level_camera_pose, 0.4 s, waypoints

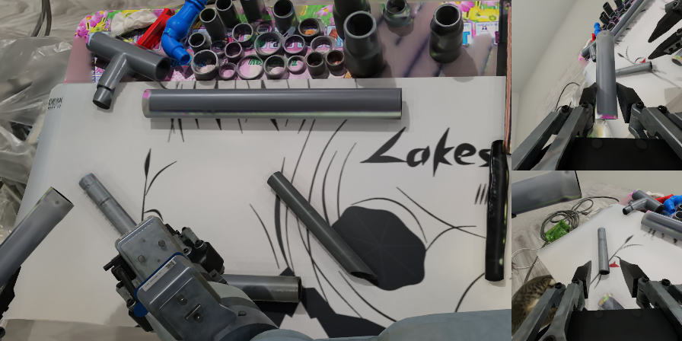R -259 631 177, -59 58 56, 74 10 66, 41. L -361 549 140, 13 55 83, 60 62 -51, 26. Camera 705, -20 91 36, 98 22 0
R435658294441558556574510566041 L410637285513555583560562449026

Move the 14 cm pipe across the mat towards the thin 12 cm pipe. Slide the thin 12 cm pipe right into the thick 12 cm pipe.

R430670298442558557575511566042 L410637285513555583560562450000
